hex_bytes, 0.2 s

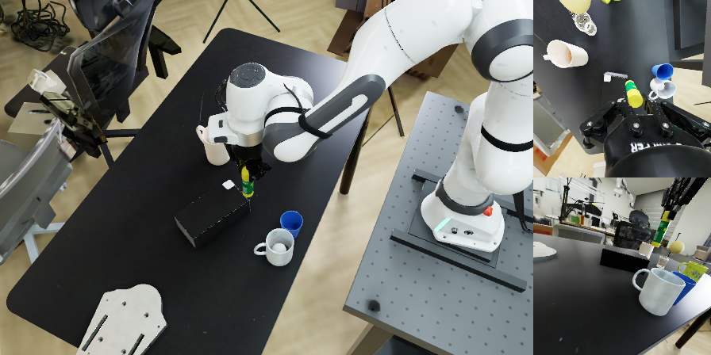R -50 923 624, -3 100 2, 74 4 -67, 31. Camera 1156, 0 83 55, 100 0 0

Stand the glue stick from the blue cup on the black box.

5EC6798317F88037F3FFE
